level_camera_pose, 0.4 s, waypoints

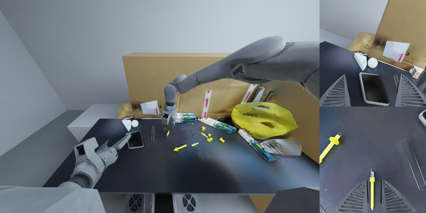R 63 536 482, -1 100 0, -92 -1 39, 30. L -221 426 324, 4 39 92, 93 -34 11, 119. Base. Camera 578, 0 55 83, 100 -1 0
R516634370499600500408499539030 L445606331504539592593466511119 B500500500

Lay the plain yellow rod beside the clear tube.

R516639370499600500408499539031 L445607331504539592593466511119
